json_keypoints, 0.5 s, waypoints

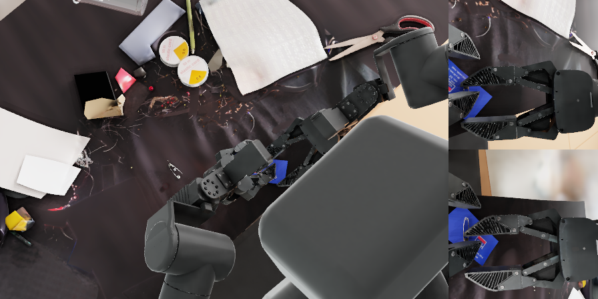R 189 -71 18, -2 83 -56, 100 -1 -4, 46. L 221 -67 21, 1 -67 -74, -100 2 -4, 46. Camera 138 91 1028, 14 -11 -98, -60 -80 0
{"right": {"points": [190.6, -170.6, 85.5, 155.8, -71.0, 19.5, 221.6, -71.3, 17.1]}, "left": {"points": [218.8, 13.2, 110.1, 187.4, -66.8, 20.1, 253.7, -68.0, 22.4]}}

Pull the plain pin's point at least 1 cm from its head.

{"right": {"points": [189.0, -172.5, 77.0, 154.0, -73.1, 10.9, 219.3, -73.3, 8.3]}, "left": {"points": [218.3, 12.7, 110.5, 187.3, -67.4, 20.5, 252.7, -68.7, 22.9]}}
